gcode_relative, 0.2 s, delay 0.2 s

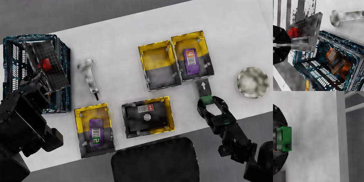R 360 -280 43, 72 -2 -69, 3 100 -1, 50. L 568 295 300, 66 16 -74, -19 98 4, 5. Camera 384 24 853, 11 -2 -99, -25 -97 -1

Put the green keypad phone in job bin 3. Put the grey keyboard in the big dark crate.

T1 G91 G1 X0.0 Y0.0 Z0.0 A0.0 B0.0 C0.0 S7.5
T2 G91 G1 X7.0 Y23.8 Z-5.2 A2.4 B0.5 C-1.1 S0.0
